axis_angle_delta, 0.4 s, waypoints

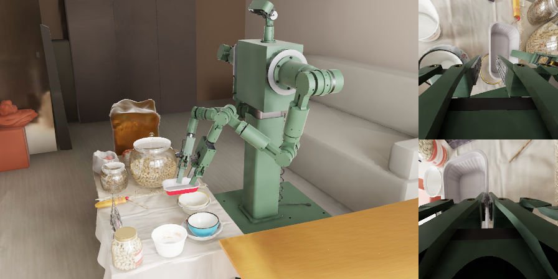R 476 -47 157, 36 32 -88, -7 -93 -36, 5. L 455 90 223, 27 -36 -89, -7 -93 35, 31. Base. Camera 910 1573 976, -32 -88 -34, -94 34 0

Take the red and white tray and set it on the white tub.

right position: 0.0 0.0 0.0; gripper: 0.0
left position: 2.1 -2.8 -6.3; rotation: -0.86 0.50 0.10 0.7; gripper: 3.2
base: 0.0 0.0 0.0
